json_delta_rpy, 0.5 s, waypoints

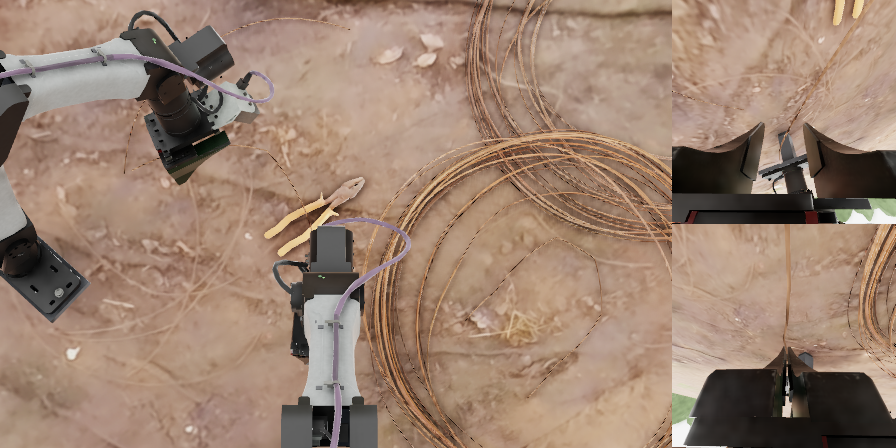R 172 -119 345, -12 13 -98, 58 -80 -17, 0. L 262 228 352, -4 -21 -98, -41 -89 21, 54. Camera 68 -258 1570, 22 19 -96, 65 -76 0

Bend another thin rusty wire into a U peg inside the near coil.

{"left": {"position": {"x": -18.4, "y": 16.7, "z": 3.8}, "rotation": {"roll": 3.5, "pitch": 2.3, "yaw": 0.1}}}
